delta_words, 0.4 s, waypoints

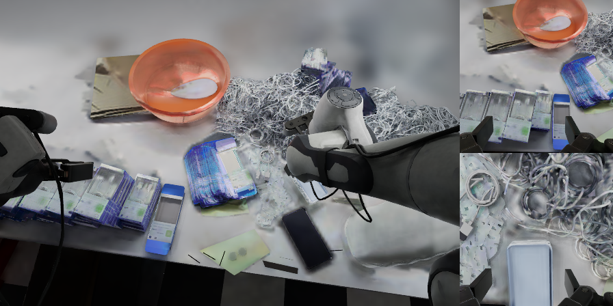R 230 833 375, 1 100 0, 90 0 44, 88. L -304 508 238, 8 87 49, 99 -2 -12, 88. Camera 898, 0 89 46, 100 0 0

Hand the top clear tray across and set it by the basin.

R down 14 tipaway 0 close 1
